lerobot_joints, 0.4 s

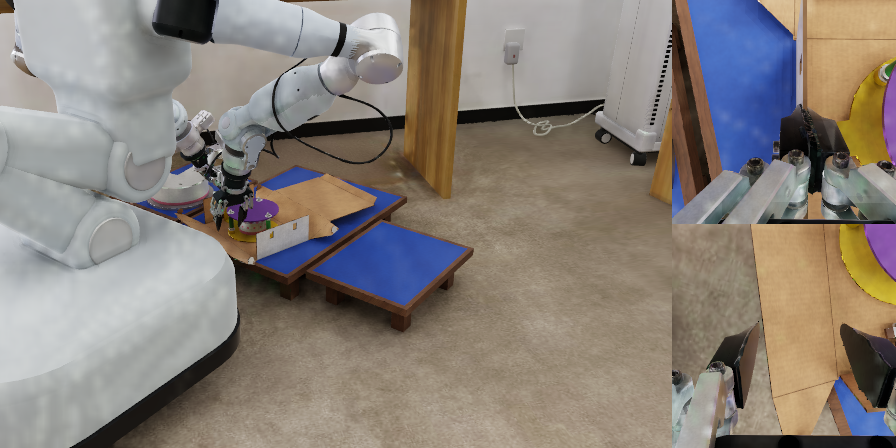R joints 12 52 -99 118 79 -29 28, 236 -32 188, 12 32 -94, 92 -38 -1, 53. L joints 24 -41 55 -108 -84 15 -48, 402 123 164, 51 -14 -85, -25 -97 1, 2. Camera -823 -1100 959, 73 51 -46, 58 -82 0
{"right_j1.pos": 12.0, "right_j2.pos": 52.4, "right_j3.pos": -99.4, "right_j4.pos": 117.9, "right_j5.pos": 78.8, "right_j6.pos": -28.8, "right_j7.pos": 28.3, "right_grip.pos": 53, "left_j1.pos": 24.1, "left_j2.pos": -41.1, "left_j3.pos": 54.8, "left_j4.pos": -107.6, "left_j5.pos": -84.3, "left_j6.pos": 14.7, "left_j7.pos": -47.8, "left_grip.pos": 2}

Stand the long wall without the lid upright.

{"right_j1.pos": 15.0, "right_j2.pos": 56.7, "right_j3.pos": -104.0, "right_j4.pos": 115.8, "right_j5.pos": 76.3, "right_j6.pos": -26.8, "right_j7.pos": 24.7, "right_grip.pos": 60, "left_j1.pos": 24.1, "left_j2.pos": -41.1, "left_j3.pos": 54.8, "left_j4.pos": -107.6, "left_j5.pos": -84.3, "left_j6.pos": 14.7, "left_j7.pos": -47.8, "left_grip.pos": 0}
